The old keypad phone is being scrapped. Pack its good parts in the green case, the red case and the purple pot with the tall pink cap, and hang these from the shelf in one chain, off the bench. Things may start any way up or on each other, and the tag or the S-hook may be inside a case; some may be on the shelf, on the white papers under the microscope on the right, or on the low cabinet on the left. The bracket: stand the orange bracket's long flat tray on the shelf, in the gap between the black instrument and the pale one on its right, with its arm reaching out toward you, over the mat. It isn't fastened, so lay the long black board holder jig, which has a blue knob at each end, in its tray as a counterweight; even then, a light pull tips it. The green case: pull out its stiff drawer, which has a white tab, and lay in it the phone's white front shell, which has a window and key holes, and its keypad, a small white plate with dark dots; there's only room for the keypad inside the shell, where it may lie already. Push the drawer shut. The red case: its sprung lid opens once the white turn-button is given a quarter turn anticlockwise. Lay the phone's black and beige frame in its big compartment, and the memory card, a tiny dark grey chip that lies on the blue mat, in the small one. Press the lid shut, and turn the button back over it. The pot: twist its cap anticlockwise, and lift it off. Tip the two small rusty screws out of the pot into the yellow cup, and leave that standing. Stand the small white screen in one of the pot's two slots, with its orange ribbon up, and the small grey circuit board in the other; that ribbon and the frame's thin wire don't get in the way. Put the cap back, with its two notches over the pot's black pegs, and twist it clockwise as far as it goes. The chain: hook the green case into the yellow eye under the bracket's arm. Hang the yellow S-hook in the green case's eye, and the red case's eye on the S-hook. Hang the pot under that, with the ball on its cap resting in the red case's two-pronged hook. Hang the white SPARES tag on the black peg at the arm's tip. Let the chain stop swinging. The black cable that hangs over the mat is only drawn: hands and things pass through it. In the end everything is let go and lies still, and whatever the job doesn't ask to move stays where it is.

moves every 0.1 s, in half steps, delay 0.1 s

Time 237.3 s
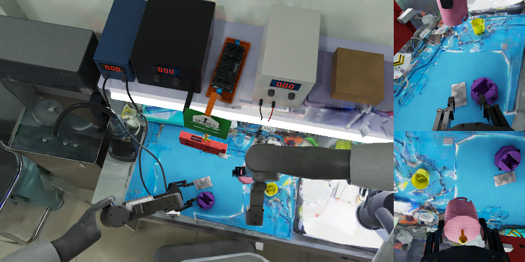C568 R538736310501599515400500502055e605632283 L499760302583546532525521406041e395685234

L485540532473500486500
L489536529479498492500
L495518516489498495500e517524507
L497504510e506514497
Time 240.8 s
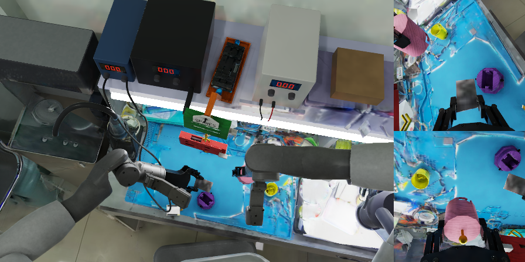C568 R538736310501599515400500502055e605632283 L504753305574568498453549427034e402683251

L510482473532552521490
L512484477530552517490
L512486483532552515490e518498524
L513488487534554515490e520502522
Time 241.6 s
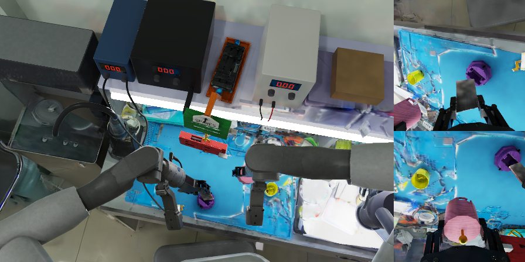C568 R538736310501599515400500502055e605632283 L506750299547588493413548510034e408679260

L511492487547544510490
L511494487551540509490e492516483
L510498481549536510490e492524479
L514498481545532510490
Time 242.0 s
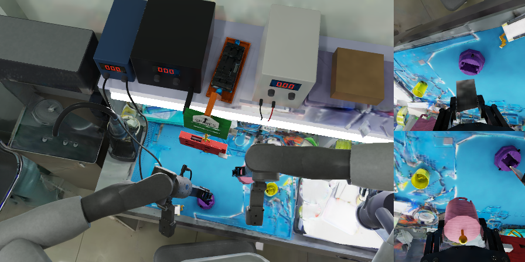C568 R538736310501599515400500502055e605632283 L507750298539591514419528551034e407680258

L510518483525518506490
L507538485506506499490
L499528494
L498510496
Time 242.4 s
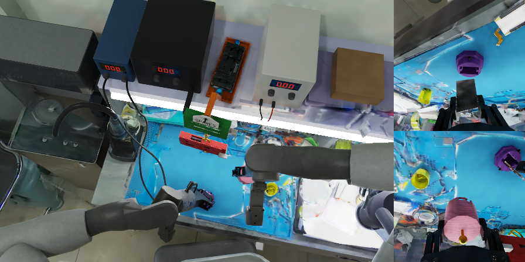C568 R538736310501599515400500502055e605632283 L509753296539589524425516564034e407684256

hold
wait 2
L500506500
L500512500
L500516500500498500490
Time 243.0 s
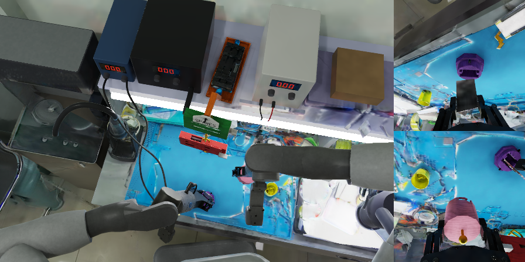C568 R538736310501599515400500502055e605632283 L509755296539589524424516564034e407684255

L500516502
L500510504
L499504508
L497502508502500502490
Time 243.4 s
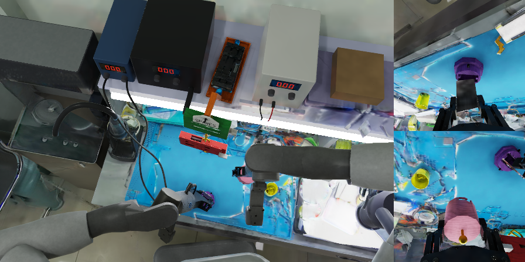C568 R538736310501599515400500502055e605632283 L509757297539589524424516563034e407685255

L493502511504500504490
L498504504509500509490
L506506497513500515490
L513508489511502513490
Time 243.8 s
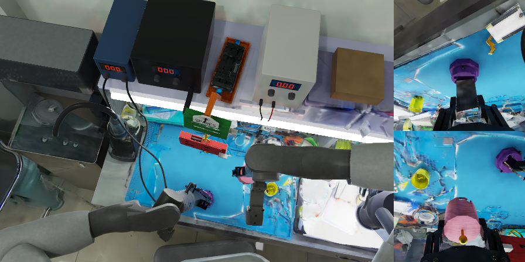C568 R538736310501599515400500502055e605632283 L507758298534590529422509563034e408686256

L513514487509502511490
L507520491505502506490
L507522491
L500516498
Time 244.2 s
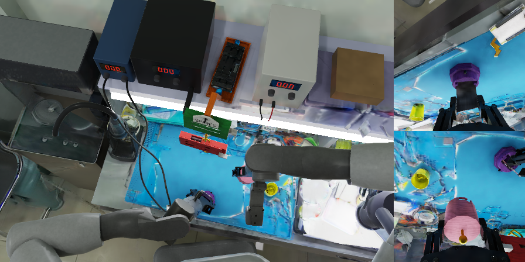C568 R538736310501599515400500502055e605632283 L509761297528590534423500564034e412689258

L500506498
hold
hold
L502500500500500500517
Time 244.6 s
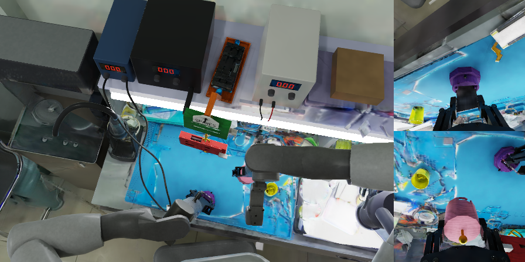C568 R538736310501599515400500502055e605632283 L509763297528590533423501564034e412689258

L502500500500500500517
L502500500500500500512
hold
hold
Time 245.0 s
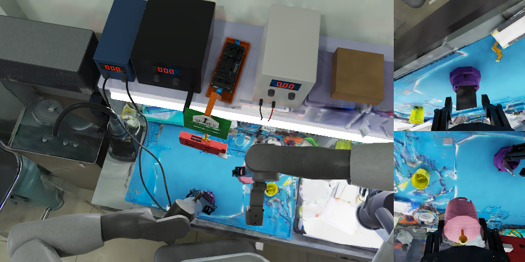C568 R538736310501599515400500502055e605632283 L509763297528590534423501564049e412689258

hold
hold
L496480496
L493462493
L488450495492502499500
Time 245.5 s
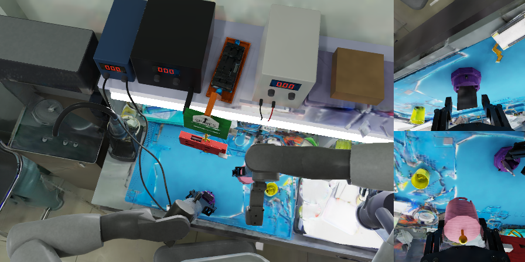C568 R538736310501599515400500502055e605632283 L508761295528590533423501563049e411688258

L481450494482502496500
L468470501463500495500
L460492500447498495500
L453504514444486501500
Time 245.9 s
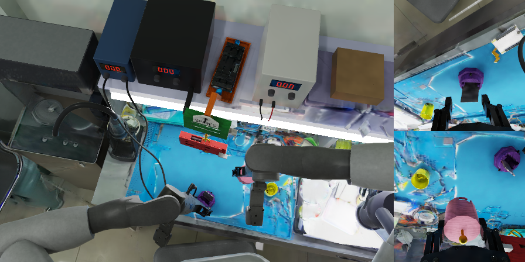C568 R538736310501599515400500502055e605632283 L504755290531595509424519563049e409682259

L455508512444478507500
L463510509449472511500
L465512507451468515500
L468514507453464518500
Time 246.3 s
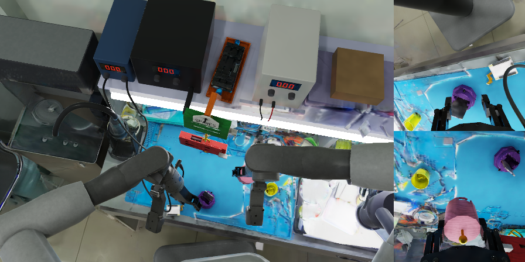C568 R538736310501599515400500502055e605632283 L497757289529592474415538536049e412677264

L472516507456462522500
L478516506458460526500
L482514506460460528500e552460543
L486512503465458529500e550460538
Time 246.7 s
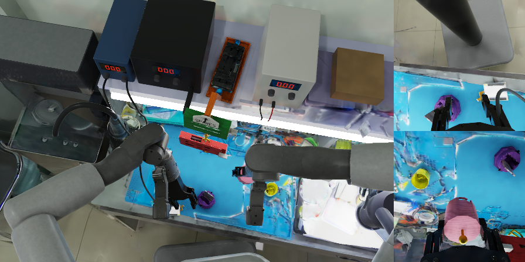C568 R538736310501599515400500502055e605632283 L493759288528583451405530497049e420671272

L482514506467458533500
L488514503471454533500
L492514503477452534500
L496512498487452535500e507470507
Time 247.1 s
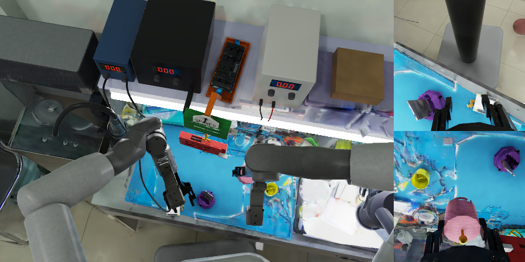C568 R538736310501599515400500502055e605632283 L492761288528576441408503460049e427667277

L498510500495450535500e496456504
L492504501507450533500
L492504499517450533500
L494498497527452530500
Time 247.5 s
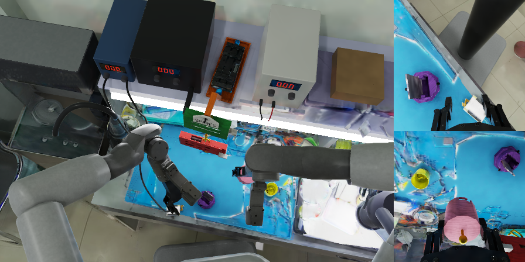C568 R538736310501599515400500502055e605632283 L492764289530583453433483428049e425660277

L496494496530454525500
L491492495531456527500
L491492495529458531500e479502486
L491494493523458534500e498524500
